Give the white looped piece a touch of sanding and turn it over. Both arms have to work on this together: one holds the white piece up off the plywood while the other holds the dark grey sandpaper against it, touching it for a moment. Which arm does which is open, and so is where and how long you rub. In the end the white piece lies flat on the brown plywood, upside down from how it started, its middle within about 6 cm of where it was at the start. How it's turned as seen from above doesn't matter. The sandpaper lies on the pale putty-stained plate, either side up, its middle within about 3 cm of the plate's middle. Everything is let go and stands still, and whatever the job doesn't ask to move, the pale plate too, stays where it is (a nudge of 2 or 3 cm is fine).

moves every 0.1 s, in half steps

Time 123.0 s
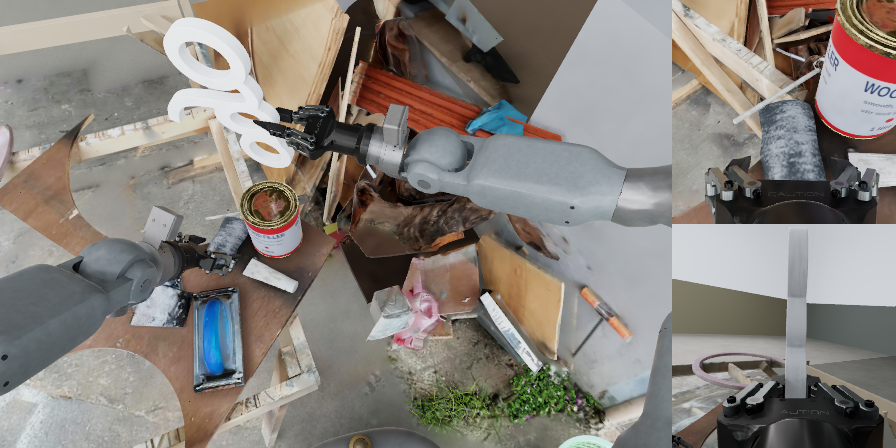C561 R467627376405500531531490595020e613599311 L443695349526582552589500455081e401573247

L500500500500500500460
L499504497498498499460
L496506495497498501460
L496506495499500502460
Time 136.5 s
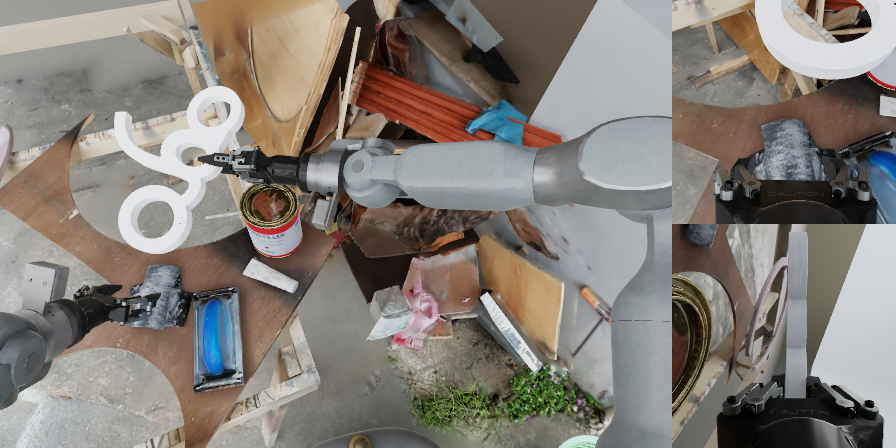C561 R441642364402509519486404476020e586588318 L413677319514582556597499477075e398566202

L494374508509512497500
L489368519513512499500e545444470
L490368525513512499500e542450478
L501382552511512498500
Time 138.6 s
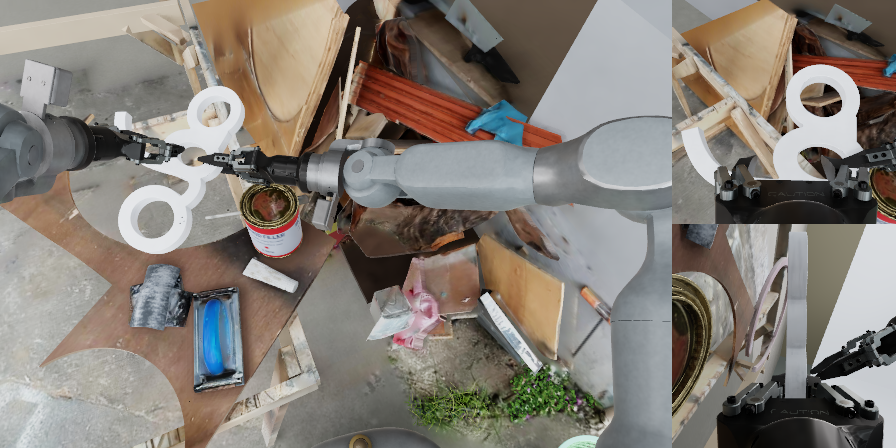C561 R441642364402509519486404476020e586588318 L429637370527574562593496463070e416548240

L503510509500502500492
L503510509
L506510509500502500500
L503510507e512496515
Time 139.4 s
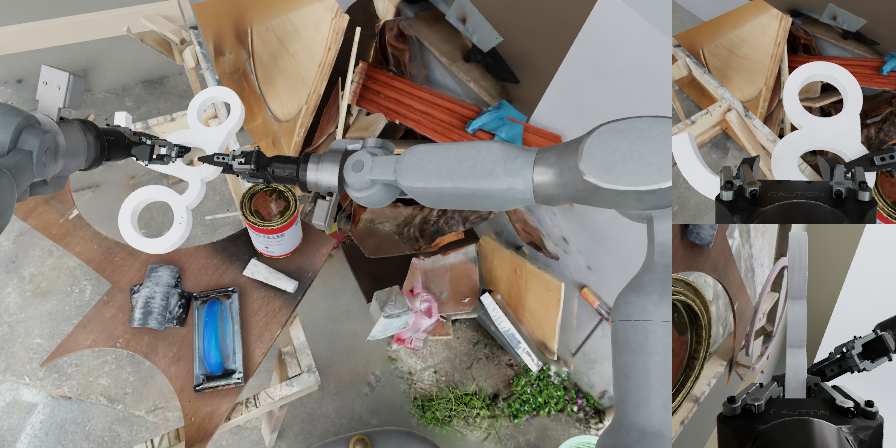C561 R441642364402509519486404476020e586588318 L431641373529573562592496461066e417549244

L499514504
L499512504
L501514503
L501514506
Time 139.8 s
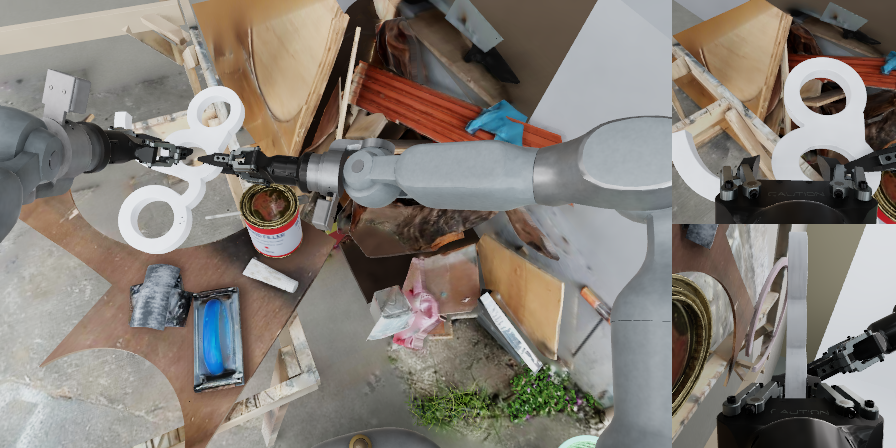C561 R441642364402509519486404476020e586588318 L431644374529573562592496461066e417550246

L502514504
L501506503
hold
hold
hold
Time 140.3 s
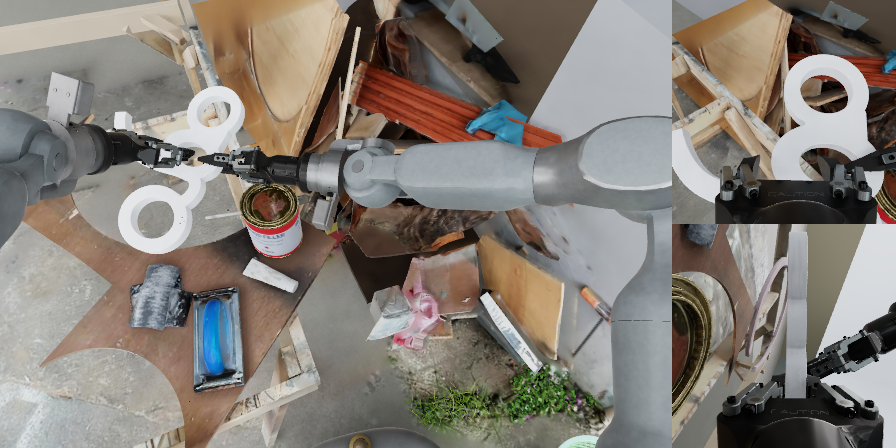C561 R441642364402509519486404476020e586588318 L431645374529573562592496461066e417551246

L500502500499500502460
L500502500499500502460
L500502500500500500460
L500500500498500499463
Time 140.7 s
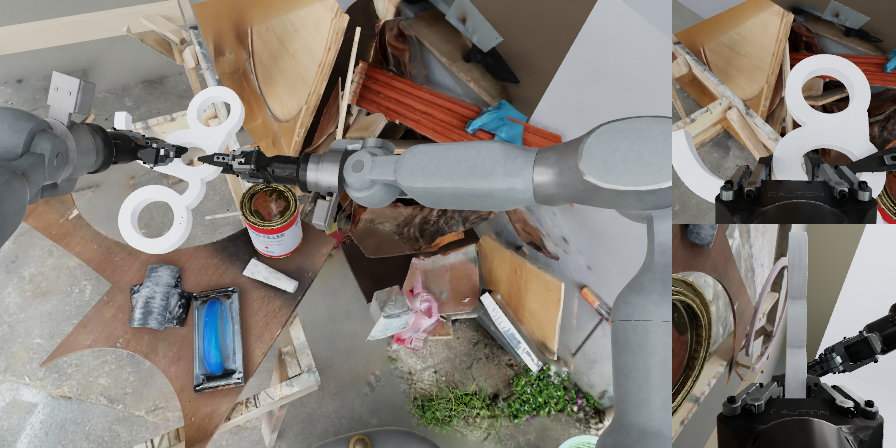C561 R441642364402509519486404476020e586588318 L431645374528574561592497461036e417551247

L503500499498500499465
L503500499500500500465
L503500499500500500465
hold
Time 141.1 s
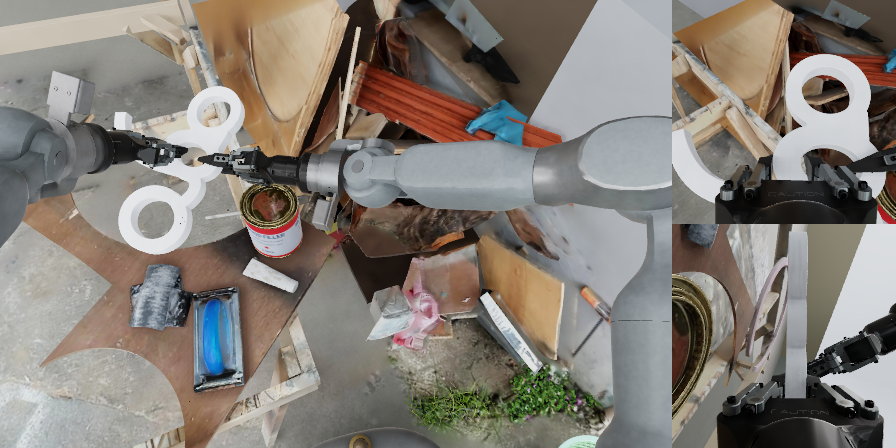C561 R441642364402509519486404476020e586588318 L431645374528574561592497461036e417551247

hold
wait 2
R500500500500500500532
R500500500500500500532
R500500500500500500528
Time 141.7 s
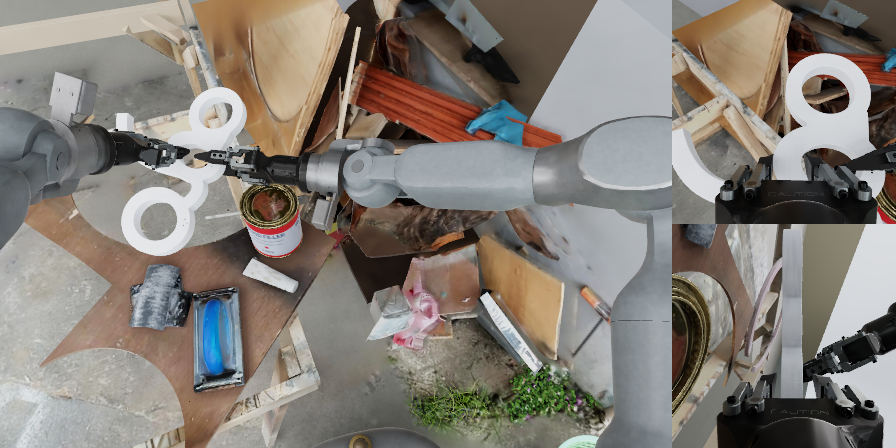C561 R441642364402509519487404476045e586588318 L431646374529574561592496461035e417551247

R500502500500502500510 L496498502
L496498502
R499504497 L496498502
L496498502
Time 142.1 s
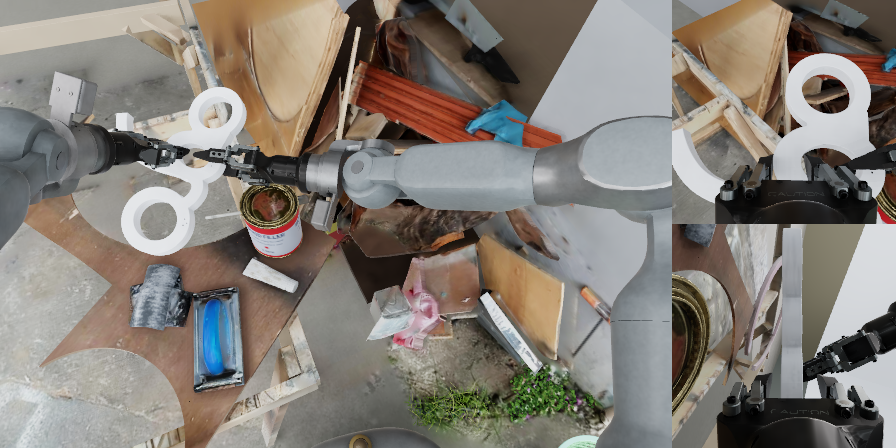C561 R441642364402509520487404476051e586588318 L431645374529574561592496461035e417551247

L496498502
hold
hold
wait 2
R514498497 L478502504
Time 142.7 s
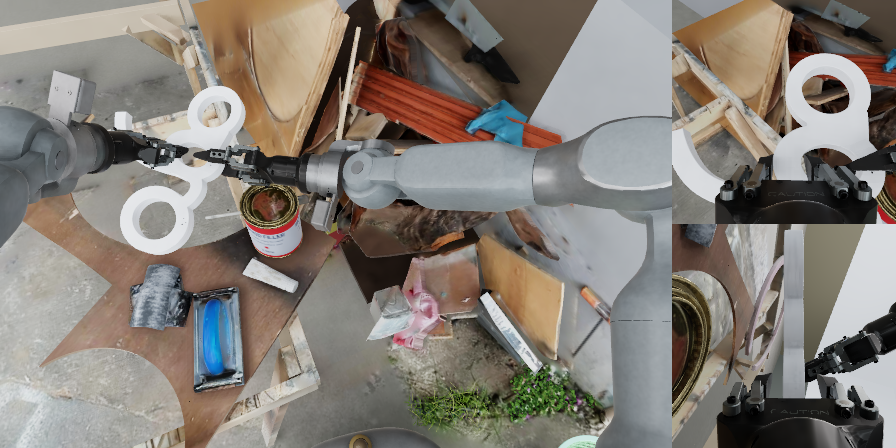C561 R441642364402509520486404476051e587588317 L431645374529574561592496461035e417551247

R526498494 L454504510
R548494494 L415518508497492501490
R561494488 L392532502494486501490
R569492487 L381550489489478502490
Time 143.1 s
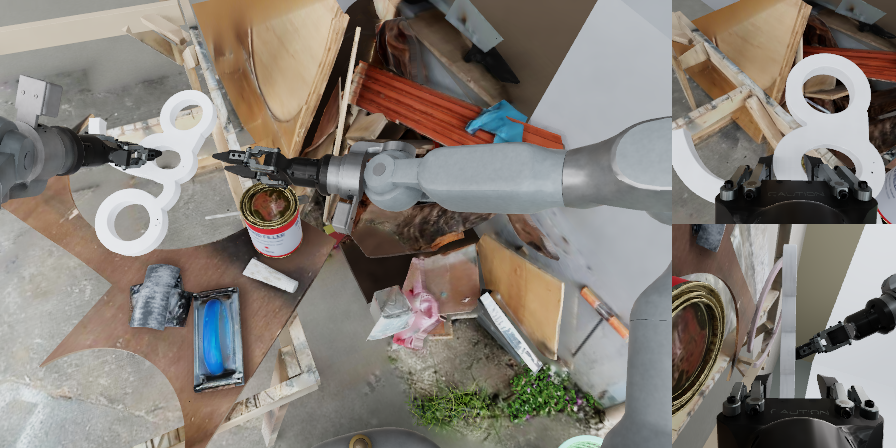C561 R451641363403509521486404476051e595586315 L414650375525576560594495467035e414555250

R570494482 L383558481483472503490
R563494482 L385560477483470503490
R556496485 L385560477485470504490e484532516
R539496488 L383562476483470503490
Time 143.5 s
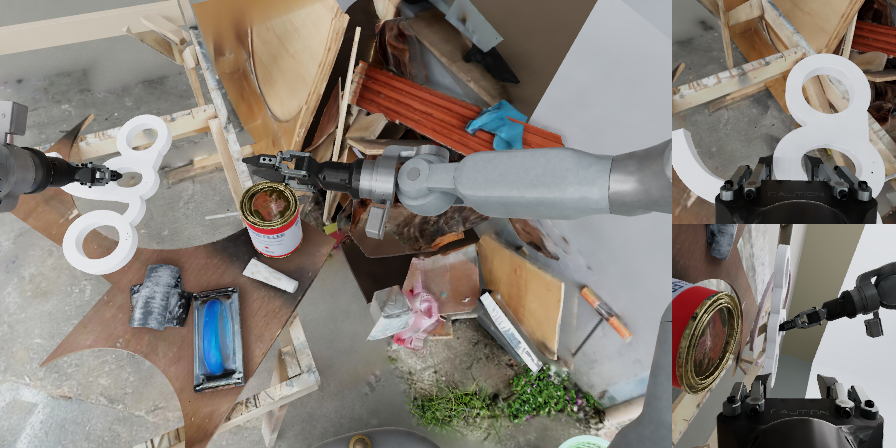C561 R463640360403509520486404476051e605584312 L392663370512583554599494487035e412561253

R526496494e530504489 L386560478484470502490
R511496495e516506494 L384558479485470504490
R504498498 L380560477485470504490
L395564480488476504490
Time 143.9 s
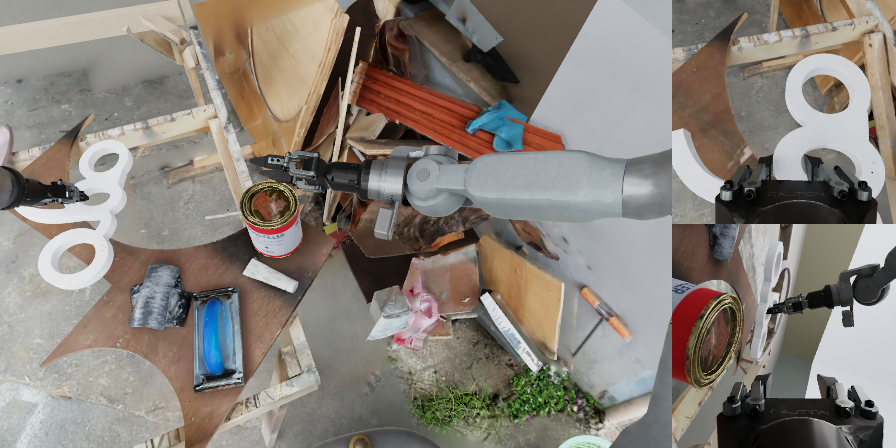C561 R465640359402509520486404476051e608584310 L370677365501589546600495508035e410570260

L407566480491480503490e503554546
L438564484494488501490e506546538
L459558489
L481540496
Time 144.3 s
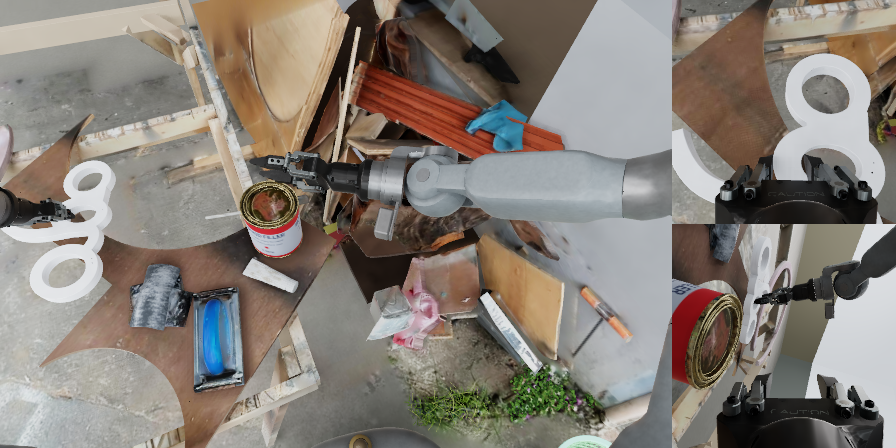C561 R465640359402509520486404476051e608584310 L359689362497591542599497515035e410580266

L486528495
L493510500
Le507500507
Le507498507
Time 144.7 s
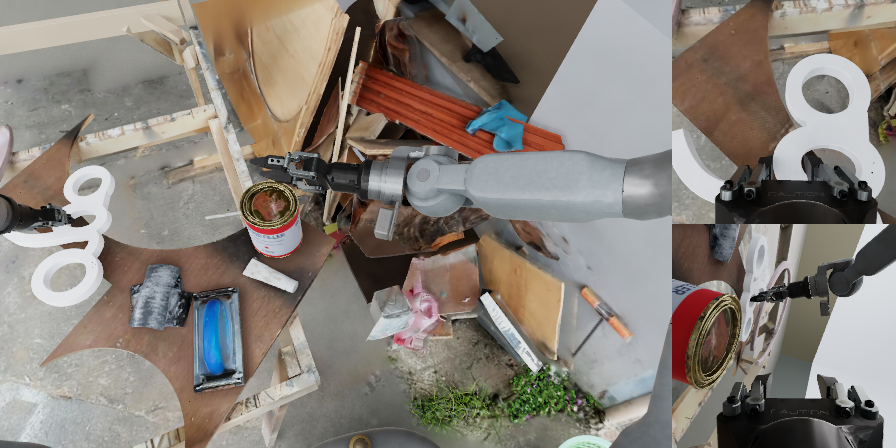C561 R466640359402509520486404476051e608584310 L358692362497590543599496515035e409582267

hold
hold
hold
L501504503
L499510502499500502490
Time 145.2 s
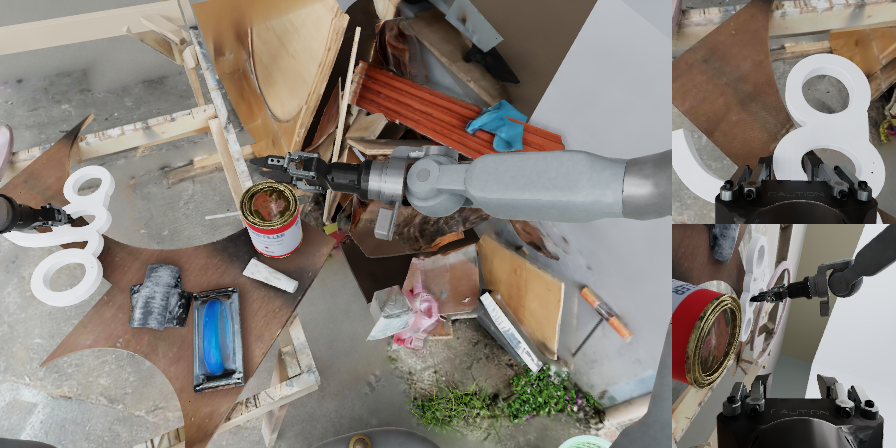C561 R465640359402509520486404476051e608584310 L358692362497591542599497515035e410582267

L500512500
L502510501
L501508503e512502515
L502510501e515504517
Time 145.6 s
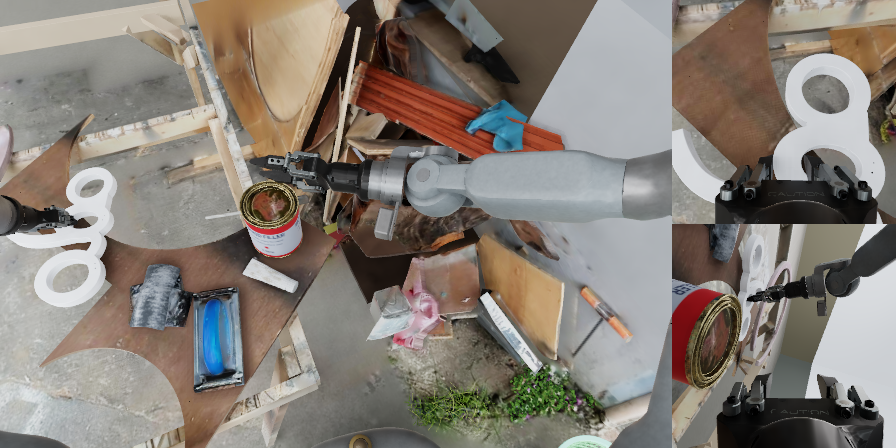C561 R465640359402509520486404476051e608584310 L358694362496590542599497515035e411583269

L498510499
L498510496
L499510497
L502514497
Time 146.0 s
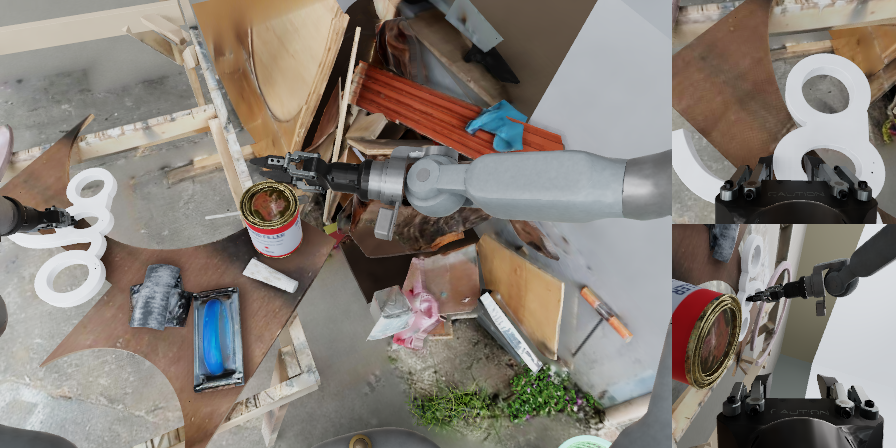C561 R465640359402509520486404476051e608584310 L357695363496590543599497515035e412583270

L501516496
L502520494e510508514
L504522491e512508515
L500500500500500500490
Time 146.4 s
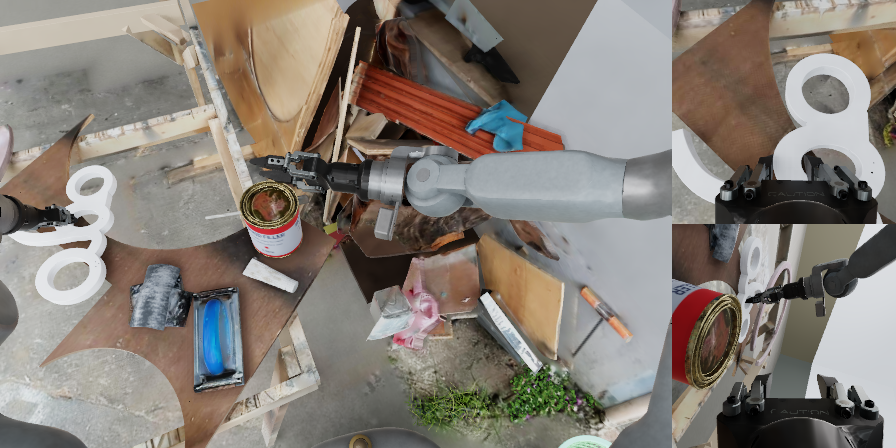C561 R465640359402509520486404476051e608584310 L357695364496590544599498515035e413584272

L500500500
hold
hold
hold
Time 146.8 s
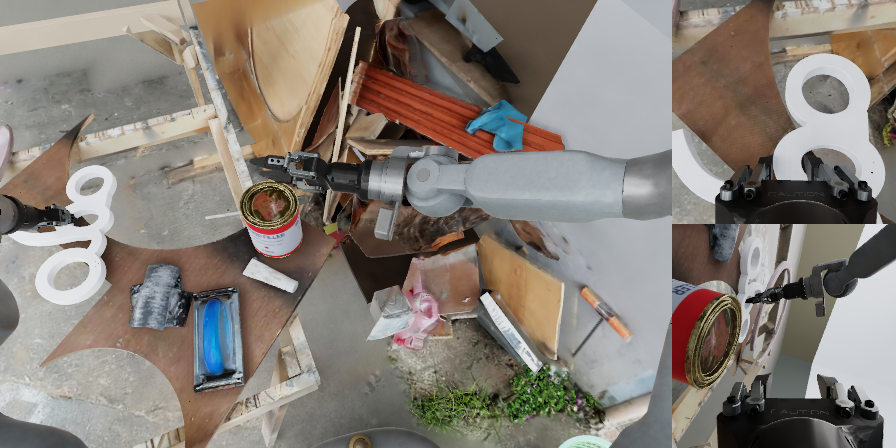C561 R465640359402509520486404476051e608584310 L357695364496590544599497515035e413584272

L501502498500500500525
L501502498500500500525
L501502498500500500523
L499504497499500502508
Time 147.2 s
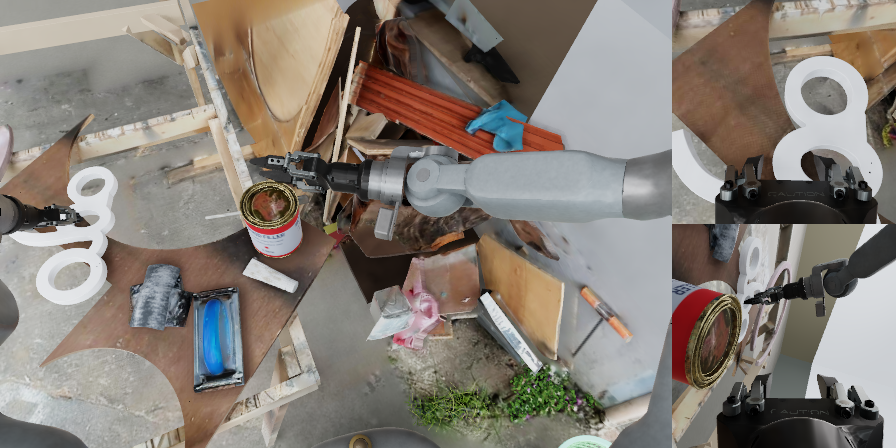C561 R465640359402509520486404476051e608584310 L357695364496590544599497515059e413584272

hold
hold
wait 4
L501488498
L499476497
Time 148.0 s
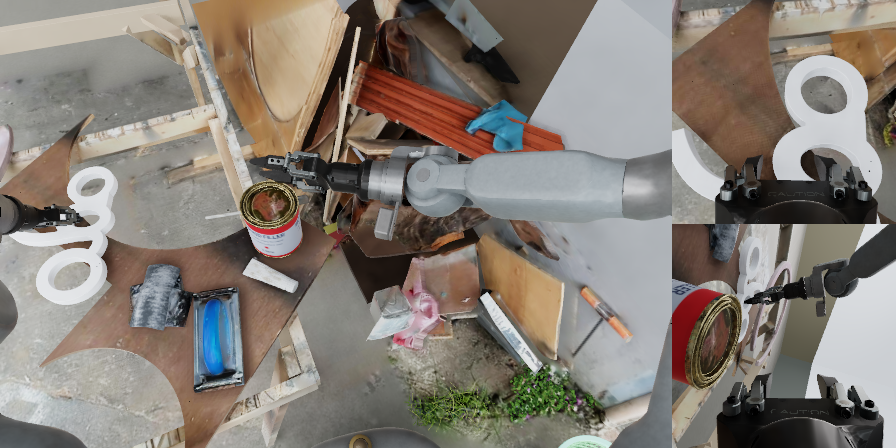C561 R465640359402509520486404476051e608584310 L357694364495590544599498515059e413582271

L499458494
L502448489503500499500
L507432468515500503500
L509428444525500505500
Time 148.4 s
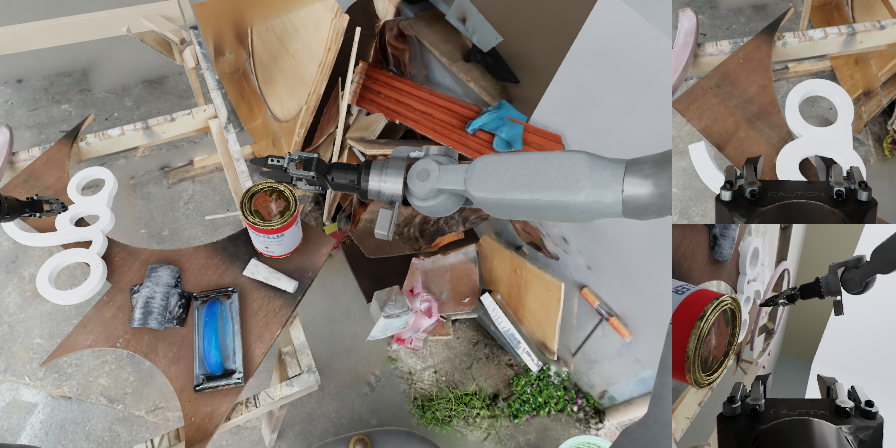C561 R465640359402509520486404476051e608584310 L356679361492585552599500514059e413571263

L516446426523498501500
L523464431519500501500
L517474454513500502500
L513486467508500498500
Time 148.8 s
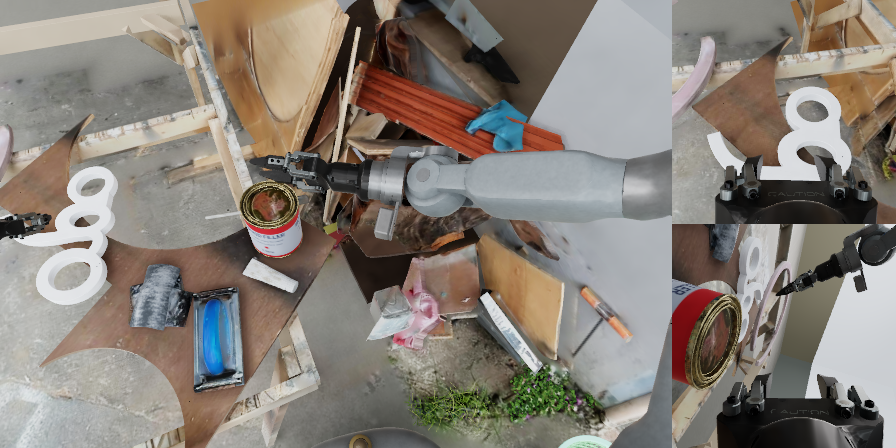C561 R465640359402509520486404476051e608584310 L359670351490577563599501515059e411558247

L508498484
L503502492
L503504499
hold
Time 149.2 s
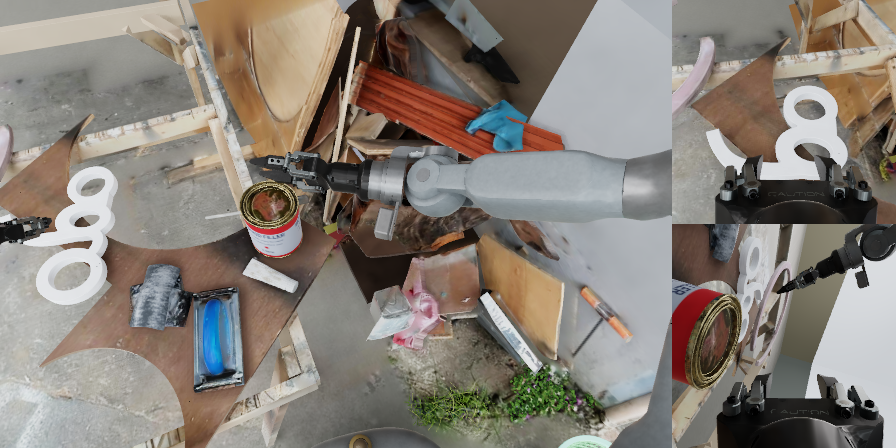C561 R465640359402509520486404476051e608584310 L359670350491577564599500515059e410557245

hold
hold
hold
hold
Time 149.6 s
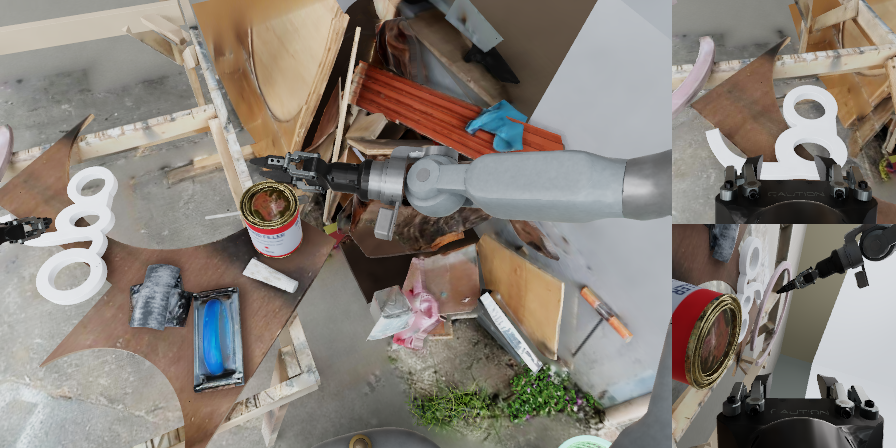C561 R465640359402509520486404476051e608584310 L359670350491577564599500515059e410557245

hold
hold
hold
hold
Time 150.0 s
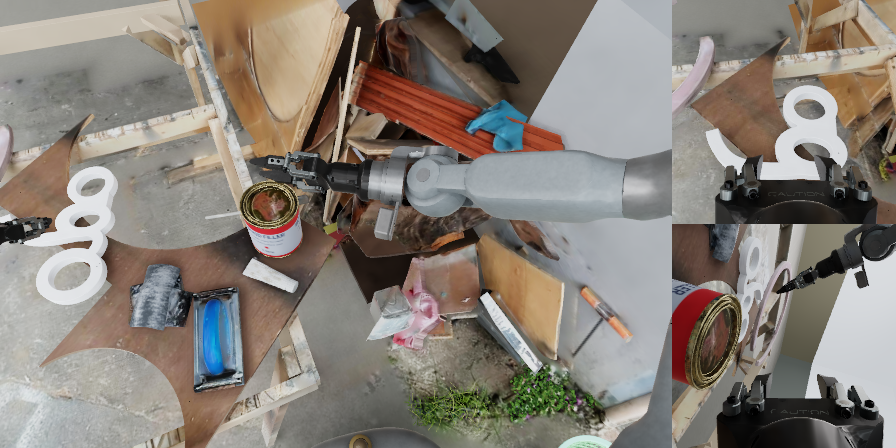C561 R465640359402509520486404476051e608584310 L359670350491577564599500515059e410557245

hold
hold
hold
hold
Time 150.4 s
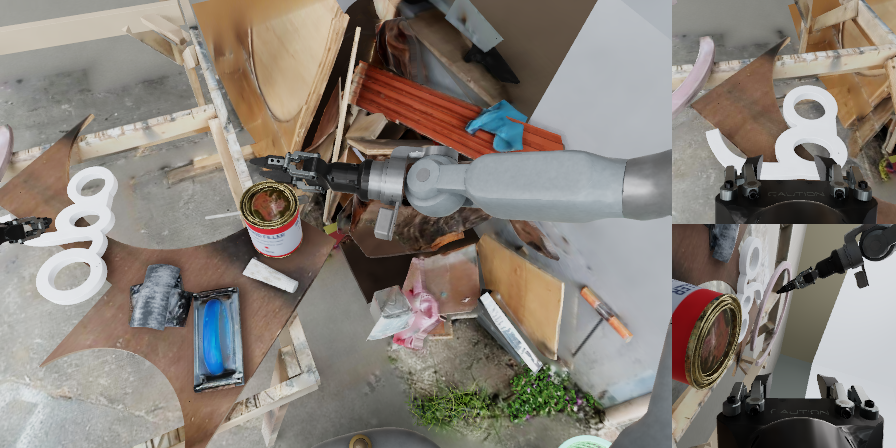C561 R465640359402509520486404476051e608584310 L359670350491577564599500515059e410557245

done
